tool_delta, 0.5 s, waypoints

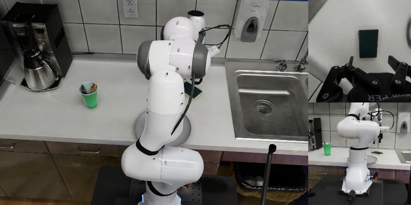R 177 1010 1129, 2 100 0, -71 1 -70, 88. Camera 1121, 0 73 68, 100 0 0

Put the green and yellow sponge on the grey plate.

R507509499499500499501
